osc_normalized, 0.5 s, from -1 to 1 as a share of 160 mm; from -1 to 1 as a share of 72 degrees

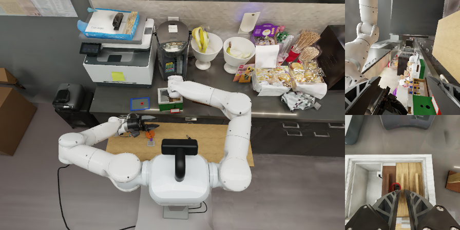R 536 31 108, 43 4 -90, 10 -99 1, 3. L 342 134 122, 9 -99 10, -8 -10 -99, 73. Camera -162 16 1101, 49 2 -87, 3 -100 -1

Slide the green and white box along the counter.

[0.008, -0.001, 0.008, -0.001, -0.002, -0.002, 1.00, 0.000, 0.000, 0.000, 0.000, 0.000, 0.000, -0.69]
